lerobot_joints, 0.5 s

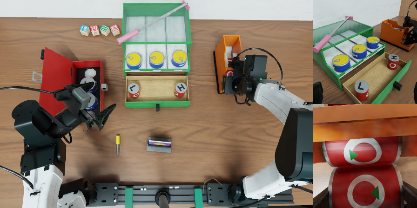R joints -4 105 57 -13 -4 -5, 411 -275 47, 47 1 -88, 2 -100 0, 54. L joints 15 51 25 2 59 21, 280 184 237, 70 -69 -20, -70 -71 0, 94. Camera 72 39 785, 32 -2 -95, 0 -100 3
{"right_j1.pos": -3.9, "right_j2.pos": 105.4, "right_j3.pos": 56.9, "right_j4.pos": -13.3, "right_j5.pos": -3.9, "right_j6.pos": -4.9, "right_grip.pos": 57, "left_j1.pos": 15.1, "left_j2.pos": 50.5, "left_j3.pos": 25.4, "left_j4.pos": 2.3, "left_j5.pos": 59.3, "left_j6.pos": 20.8, "left_grip.pos": 100}

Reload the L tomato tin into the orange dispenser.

{"right_j1.pos": -3.9, "right_j2.pos": 87.7, "right_j3.pos": 61.0, "right_j4.pos": -24.8, "right_j5.pos": -3.6, "right_j6.pos": -4.8, "right_grip.pos": 13, "left_j1.pos": 15.1, "left_j2.pos": 50.5, "left_j3.pos": 25.4, "left_j4.pos": 2.3, "left_j5.pos": 59.3, "left_j6.pos": 20.8, "left_grip.pos": 100}
